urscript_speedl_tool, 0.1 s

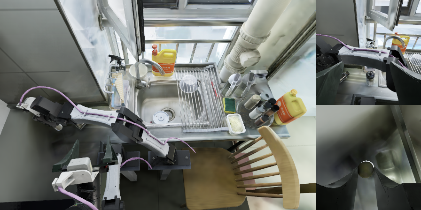R -504 779 335, -79 59 19, 23 0 97, 29. L -182 503 150, -13 -18 97, 99 0 14, 87. Camera 962, 2 88 48, 100 -2 0

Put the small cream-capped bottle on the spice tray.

speedl(in_tool([0.008, -0.004, -0.003, 0.00, 0.00, 0.00]), a=5) # right
rq_move(255) # right
speedl(in_tool([0.000, 0.000, 0.000, 0.00, 0.00, 0.00]), a=5) # left
rq_move(0) # left
